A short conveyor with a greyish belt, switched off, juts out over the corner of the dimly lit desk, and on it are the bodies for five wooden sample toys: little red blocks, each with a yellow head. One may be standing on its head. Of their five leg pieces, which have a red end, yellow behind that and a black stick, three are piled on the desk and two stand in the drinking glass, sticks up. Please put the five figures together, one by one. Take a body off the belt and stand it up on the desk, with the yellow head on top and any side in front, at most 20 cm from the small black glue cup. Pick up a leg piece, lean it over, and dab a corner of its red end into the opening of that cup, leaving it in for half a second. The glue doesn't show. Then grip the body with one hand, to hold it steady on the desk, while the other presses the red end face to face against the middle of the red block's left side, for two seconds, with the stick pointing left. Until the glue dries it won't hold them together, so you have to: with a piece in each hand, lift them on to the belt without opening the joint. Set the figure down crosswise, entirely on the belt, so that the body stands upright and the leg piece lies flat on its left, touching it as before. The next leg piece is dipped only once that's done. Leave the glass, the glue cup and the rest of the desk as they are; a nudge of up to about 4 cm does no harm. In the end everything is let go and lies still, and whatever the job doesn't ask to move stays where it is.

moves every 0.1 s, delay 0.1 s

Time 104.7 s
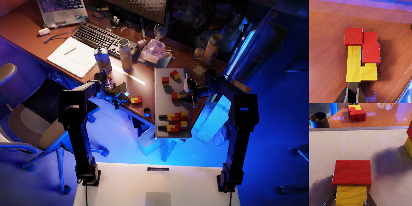C559 R538713387412548501502500600028 L471723387574566515520500402011

R501502501 L499502500
R502502501 L498502500
R502502501 L498502500
R502502501 L498502500
R502502501 L498502500
R502502501 L499502500
R502502501
R501502501
R501501501
L499502500
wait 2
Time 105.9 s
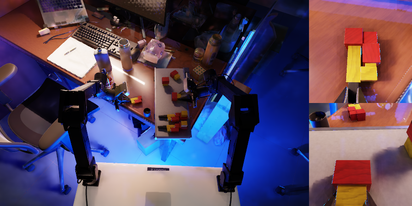C559 R538713387413549502502500600028 L471723387573566516521500402011

hold
R501497500 L499497500
R501493500 L499493500
R498484499503497497490 L499483496497498500490
R494476498505493496490 L500474492495495498490
R484471495512485492490 L501466480488487495490
R474469491517478490490 L503462471482480492490
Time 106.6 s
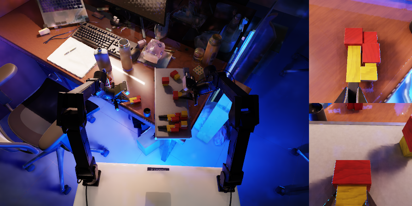C559 R539710389420560502498493600028 L470719385568571517526498404011

R466476488520473486490 L503464462476473491490
R464482488520472484490 L503466458472469491490
R462487488521472483490 L502467456471467491490
R460489489521472483490 L503468455470467491490
R458494489521472483490 L503468455470467491490
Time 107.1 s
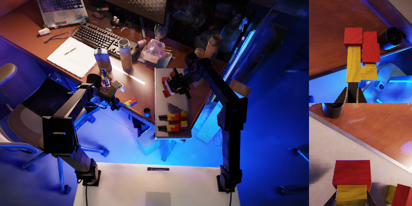C559 R525702388445584500452468582028 L467705367560577521566466433011

R458498489521472482490 L503468454470467491490
R458501489521472481490 L503469453469467492490
R458504490521472481490 L503470453469467492490
R461509490521472481490 L504472459473471492490
R463512492521473481490 L504474464477475492490
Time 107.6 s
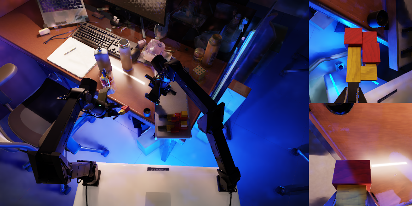C559 R506703387477596519412472538028 L464692346552584516586448496011

R466514495521473482490 L506482476484484493490
R468517496521473482490 L507487486490491493490
R475520497517478486490 L507491494496496494490
R480521498512483491490 L507492497499499494490
R486515499506490498490 L507493498500500495490
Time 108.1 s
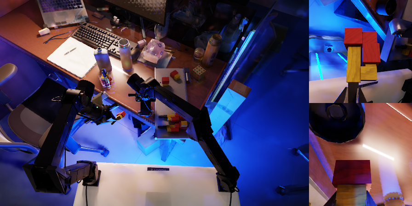C559 R495713385499590544400500497028 L464688338550586511583449523011

R489508499502494502490 L508493498500501495490
R491503497500496504490 L507493499500501494490
R492501495498497504490 L508493499500501494490
R492500495497498504490 L507494499500501495490
R492500494497498503490 L504496499500500497490
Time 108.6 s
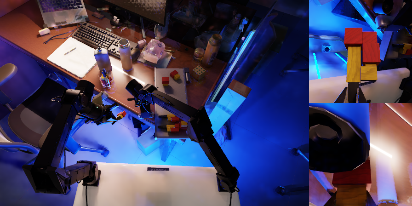C559 R494717386499587550400504492028 L465687338552585511582447523011

R492500494497498503490 L503498500
R493501494497497503490 L502498500
R493502493496497503490
R494501494497498503490
R495500495497498502490
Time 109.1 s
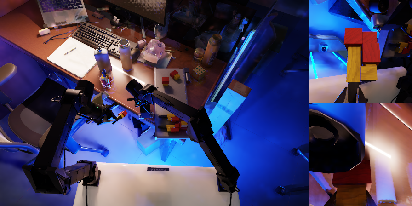C559 R493717386498587549400503491028 L465686338554584511581445523011

R496500496
R498500498
hold
R501500502
hold
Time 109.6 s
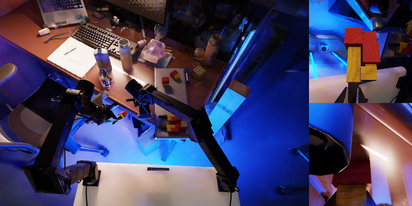C559 R491717385495588547401501489028 L465686338554584511580445523011

R501501501
R502501501
hold
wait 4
R500500500500500500514
R500500500500500500512
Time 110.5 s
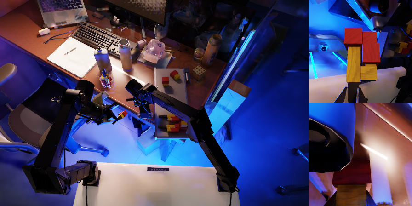C559 R492717385496588547401501489029 L465686337554584511580445523011

R500501500500500500508
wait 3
R499499499
hold
R500493496
R500488493
R501477487500501501500
R502467484500502503500
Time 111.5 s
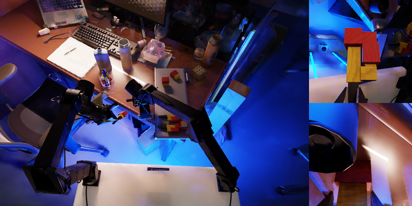C559 R492716383497588547401502489039 L465686338554584511580445523011

R504468487495509508500
R506475492490515513500
R509488497484523518505
R510494501480528521505
R509497503478531523506
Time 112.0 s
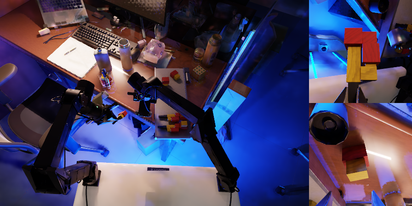C559 R494705380489592537402484511042 L465686338554584511580445523011

R508502502476532522500
R506502501475532521500 L501501501
R505500501474532521500 L502501501
R506499501473533520500 L512505508
R505498501472533519500 L521509514
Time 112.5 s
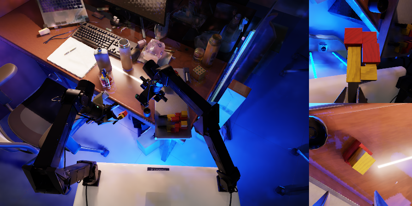C559 R500705384471594515431468565046 L467686338554583511580445523011

R504498501471532518500 L534515525
R504497501470531518500 L542519532
R503497501473527516500 L545519536
R501496500476523514500 L544517536502497501490
R497496499484514510500 L533512529502498500490
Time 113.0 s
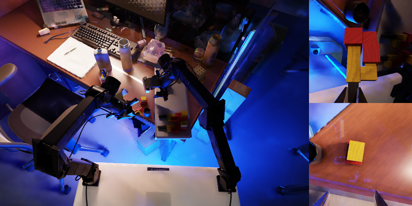C559 R504706387450587498478490597046 L486694348554584508581445522011

R496495498491508507500 L521508521
R495496497495503504500 L509504512502498501490
R496495497497501503500 L502501506
R496494497498500503500 L499500504
R497497497498500503500 L498501504
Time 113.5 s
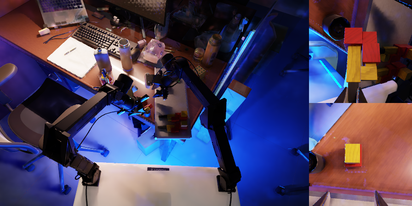C559 R504705387445583495489498599046 L494696354555583509580445522011

R497497497498500503500 L498501503
R498496499 L498501503
R499496500 L499501502
R499497500 L499500501
hold
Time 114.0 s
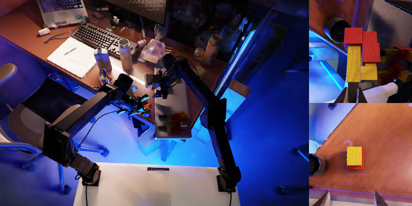C559 R504705386443582494489500599046 L494697354554584511581445522011

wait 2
L500503500
L500506500
L500511500
L500514500
L500514501
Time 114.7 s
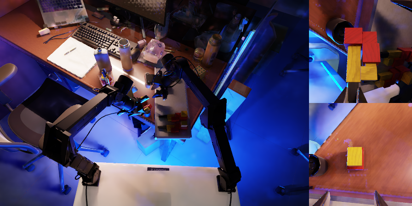C559 R504705386443582494489500599046 L494699354554584511581445522011

L501513502
L501509502
L500506501
L500503501
L500502500
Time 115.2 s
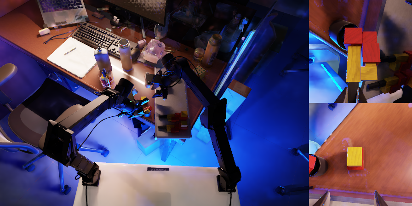C559 R504705386443582494489500599046 L494704354554584511581445522011

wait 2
L500500500
L500499500
L500493500
L500486500
L493481505503503500490
L486479509506507501490
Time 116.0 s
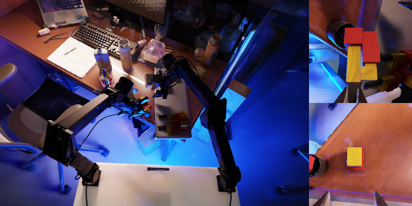C559 R504705386443582494489500599046 L494701355554584511581445522011

L476483517512515501490
L470489522516522500490
L466500525521529501490
L467506525525534501490
R500501500 L472511522527536501490
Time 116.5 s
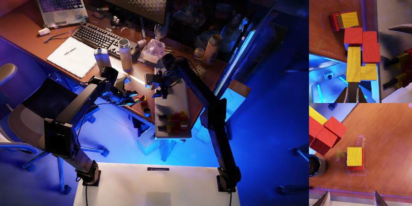C559 R504705386443582494489500599046 L480697367557581515582445486011

R499502500 L475514521528537500490
R495508499 L479518519529538500490
R491515498 L481522518530537499490
R485523498 L486524515530537499490
R482527499 L489524513530537499490
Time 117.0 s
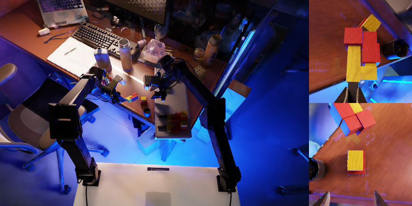C559 R501708385443582493489500599046 L467708377564575514557464426011

R482530500 L494524510528535499490
R484532501 L497524509526532498490
R487529502 L504517506519523498490
R489526501 L509511505513515498490
R493520501 L511503503507508497490
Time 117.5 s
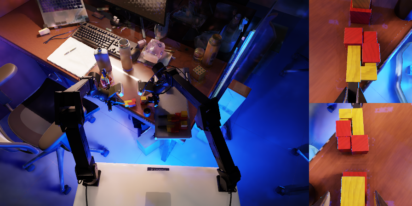C559 R493718385442581493488500599046 L463721382570571509517496401011

R496516502 L511500500502503497490
R500511502501501498470 L508497499500501497490
R502509502501501498470 L506497499499500497490
R502507502500501498483 L504497498499500497490
R502506502500501498489 L503497498499500497490
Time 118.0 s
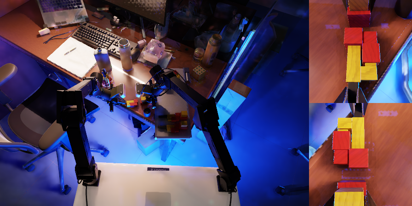C559 R491721384442581494489500599028 L466723383570571509512501401011

R502506502500501498489 L503497498499500497490
R502506501500501498489 L504497498499500497490
R502505501 L503497498
R501505501 L502498498
R501505501 L501499499
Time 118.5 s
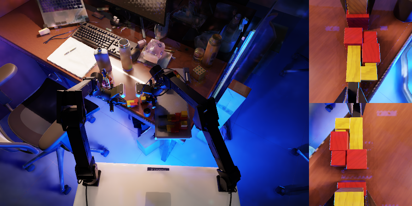C559 R491721385442581494489500599028 L466722383572569508512500401011

R501504501
R501504501
R501504501
R501504501
R501504501
R502504501 L503500500
R501504501 L507500500
R501504501 L510500501500501501490
R501504501 L511500501
